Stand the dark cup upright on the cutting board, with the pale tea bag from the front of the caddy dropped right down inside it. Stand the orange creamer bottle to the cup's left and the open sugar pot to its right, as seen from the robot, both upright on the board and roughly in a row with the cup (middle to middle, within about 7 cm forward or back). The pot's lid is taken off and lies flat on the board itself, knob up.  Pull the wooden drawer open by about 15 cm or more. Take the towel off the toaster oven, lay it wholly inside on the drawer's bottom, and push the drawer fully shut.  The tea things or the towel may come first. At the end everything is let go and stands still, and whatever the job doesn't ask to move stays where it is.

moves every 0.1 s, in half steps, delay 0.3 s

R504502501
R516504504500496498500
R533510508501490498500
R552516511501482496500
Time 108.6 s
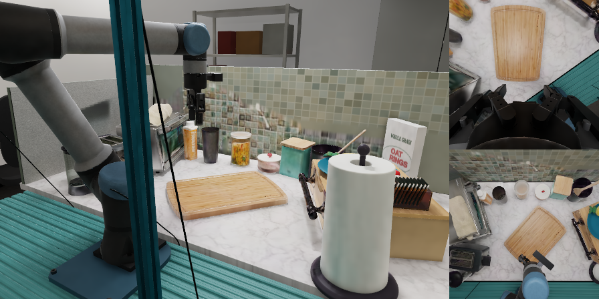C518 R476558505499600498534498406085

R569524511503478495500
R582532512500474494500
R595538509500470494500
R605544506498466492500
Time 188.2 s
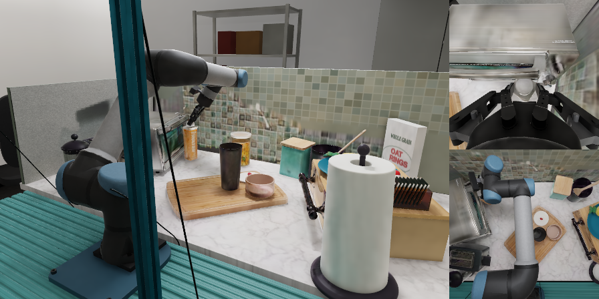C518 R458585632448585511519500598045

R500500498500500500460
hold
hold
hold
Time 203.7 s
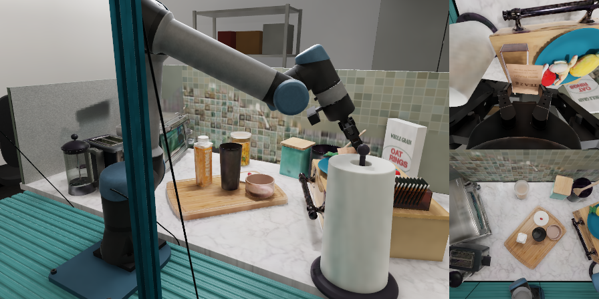C518 R593567456551586497523490597060

R311550681563528568500
R297534674559532578500
R291518661552534584500
R297502643542536584500
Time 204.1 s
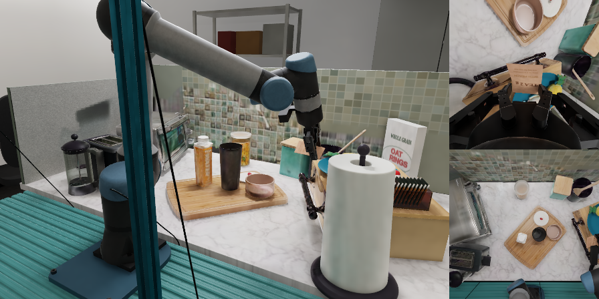C518 R568576487525593528540463584060

R312490620533534582500
R333482599526530578500
R362480575519526567500
R396484554511520553500
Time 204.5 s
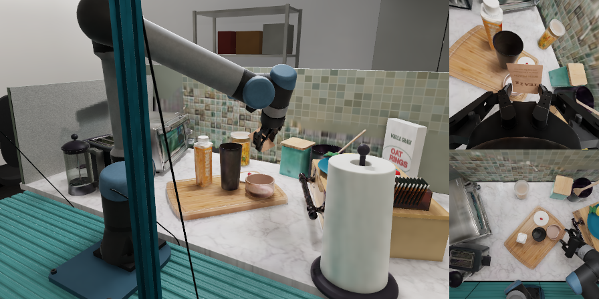C518 R532578515489582556575470559060

R434492531505512534500
R468500512502504516500
R486506502500500506500
R492508500
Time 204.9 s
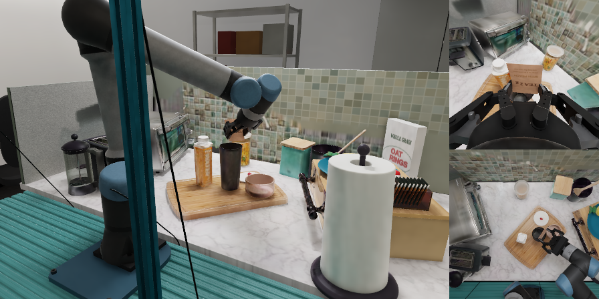C518 R509573529470566568590496544060

R492508500
R494506500
R494506500
R496506501
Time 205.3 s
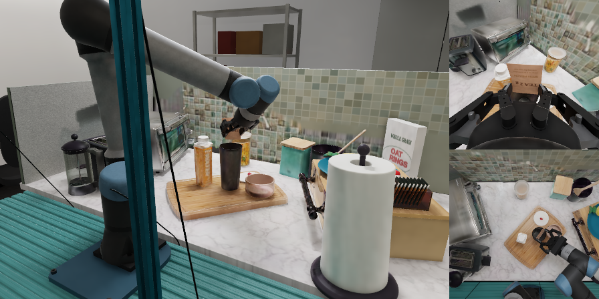C518 R507573530468565569590499543060

R498504500
hold
hold
hold
hold
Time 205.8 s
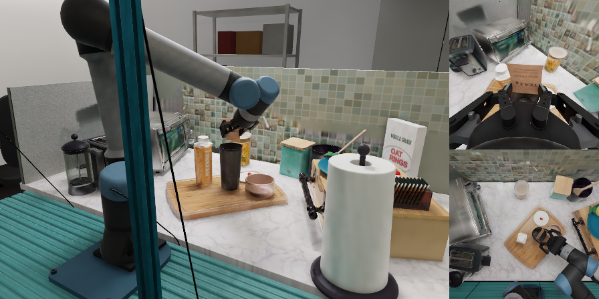C518 R506574530467565569590500543060

R500512500
R500524500
R500534500
R500532500
R500522500
R500514500
R500506500500500500521
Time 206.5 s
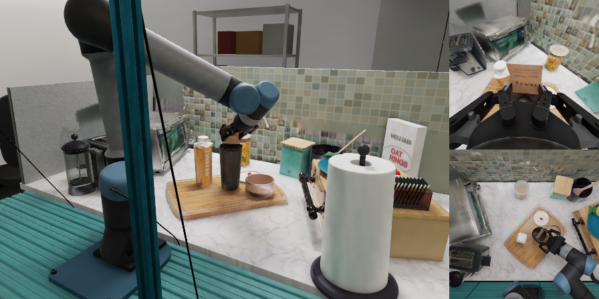C518 R506578530467565569590500543060

R500504500500500500521
R500500500500500500520
R500500500500500500508
hold
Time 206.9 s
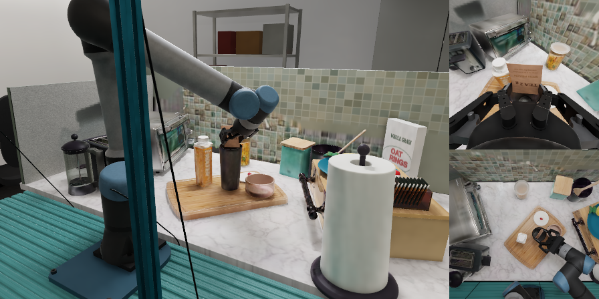C518 R506580530467564569590500543067

hold
hold
hold
hold
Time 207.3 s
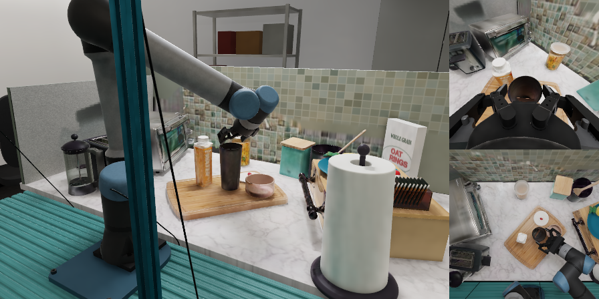C518 R506580530467564569590500543081

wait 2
R506458484
R515416469
R522382457
R524380459
R518422473
R510464489
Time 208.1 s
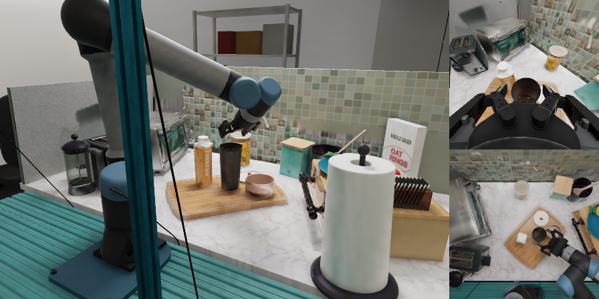C518 R507572526466564569590501543081

R504494499
R504494499
R504494499
R504494499
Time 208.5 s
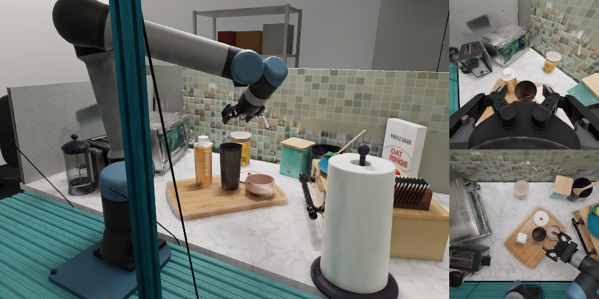C518 R510560522466564569590501543081

R502496500
hold
hold
hold
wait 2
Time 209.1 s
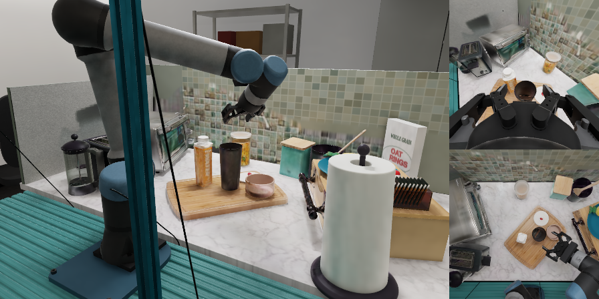C518 R510559522467564569590500543081

hold
hold
hold
hold
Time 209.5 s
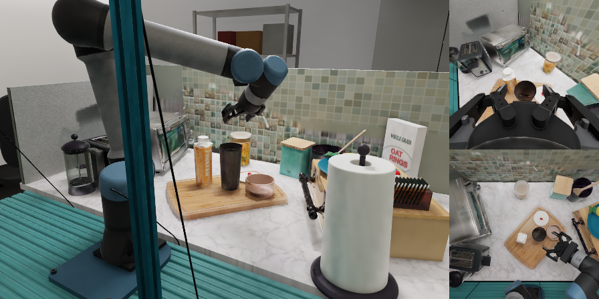C518 R510559522467564569590500543081

hold
hold
hold
hold
